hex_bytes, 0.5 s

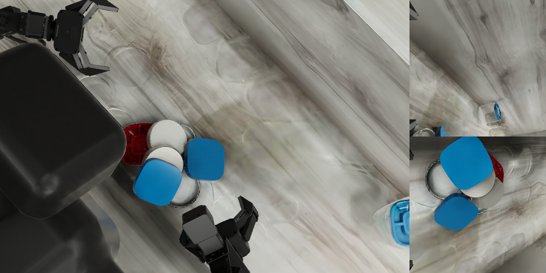R 19 1078 39, -13 75 65, 88 -21 43, 107. L -162 1033 361, 98 18 -12, -17 29 -94, 107. Camera 1201, 0 99 17, 100 0 0

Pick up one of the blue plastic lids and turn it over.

9D85C79ACAB77794850008A07DA8A9580A8EA76000
